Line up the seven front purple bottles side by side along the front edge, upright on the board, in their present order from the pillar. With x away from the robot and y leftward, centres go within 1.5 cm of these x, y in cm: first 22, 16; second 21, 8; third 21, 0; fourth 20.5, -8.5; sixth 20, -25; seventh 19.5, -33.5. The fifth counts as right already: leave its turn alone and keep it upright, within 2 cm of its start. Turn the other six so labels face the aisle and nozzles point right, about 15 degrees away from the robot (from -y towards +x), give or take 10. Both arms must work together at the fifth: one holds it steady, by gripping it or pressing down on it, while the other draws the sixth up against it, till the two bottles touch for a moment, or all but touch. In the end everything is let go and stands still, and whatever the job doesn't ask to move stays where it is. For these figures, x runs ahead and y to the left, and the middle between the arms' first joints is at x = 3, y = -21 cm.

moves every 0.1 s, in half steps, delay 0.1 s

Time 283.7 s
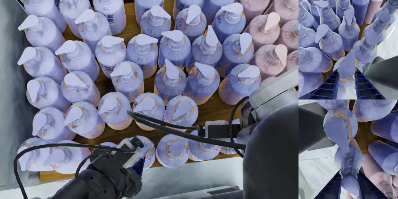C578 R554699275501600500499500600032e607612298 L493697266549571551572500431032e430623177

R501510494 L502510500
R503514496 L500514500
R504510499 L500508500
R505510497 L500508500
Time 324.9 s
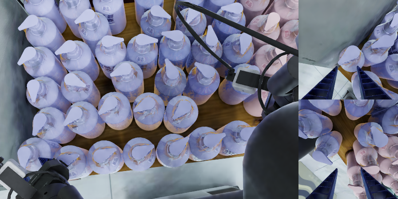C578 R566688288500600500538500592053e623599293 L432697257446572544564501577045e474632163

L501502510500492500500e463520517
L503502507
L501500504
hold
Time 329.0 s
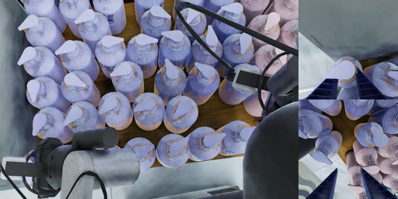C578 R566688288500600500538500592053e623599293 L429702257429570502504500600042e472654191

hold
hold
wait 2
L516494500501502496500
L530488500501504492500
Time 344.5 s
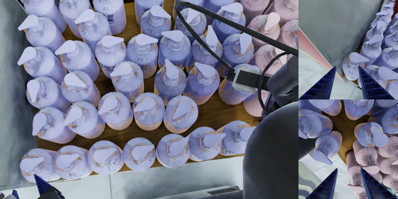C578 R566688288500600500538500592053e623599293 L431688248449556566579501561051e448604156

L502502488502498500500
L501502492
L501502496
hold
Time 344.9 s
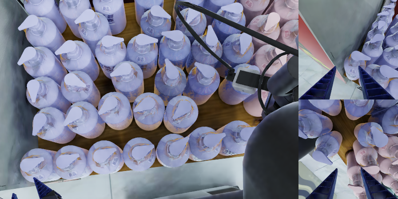C578 R566688288500600500538500592053e623599293 L431689246448555566579501562051e450603155

hold
hold
hold
hold
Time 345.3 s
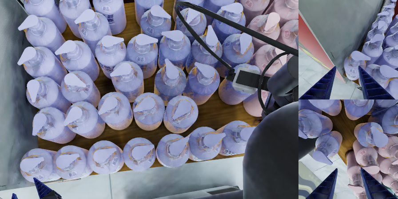C578 R566688288500600500538500592053e623599293 L431689246448555566579500562051e450603155

hold
hold
hold
hold
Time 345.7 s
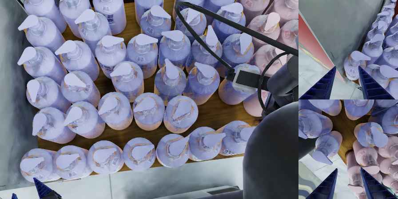C578 R566688288500600500538500592053e623599293 L431689246448555566579500562051e450603155

hold
hold
hold
hold
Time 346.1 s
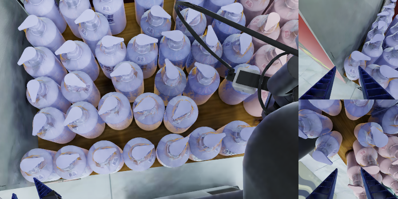C578 R566688288500600500538500592053e623599293 L431688246448555566579500562051e450603155

done
